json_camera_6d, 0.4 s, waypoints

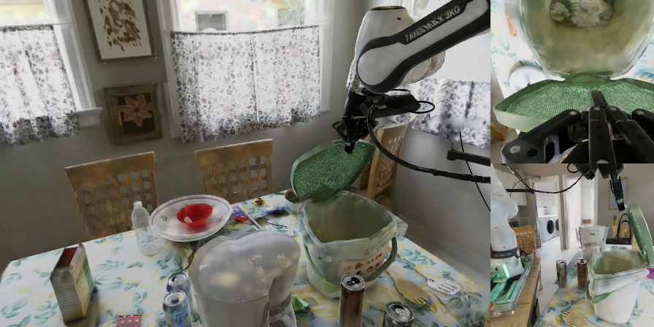R 280 -41 840, -3 80 60, -94 19 -30, 0. Camera 710, -7 -93 -37
{"arm": {"position": [0.280, -0.041, 0.840], "rotation": [0.353, 0.572, -0.740, -0.935, 0.194, -0.296], "gripper": 0.000}}

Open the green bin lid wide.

{"arm": {"position": [0.253, -0.067, 0.877], "rotation": [0.371, 0.544, -0.752, -0.928, 0.179, -0.327], "gripper": 0.000}}
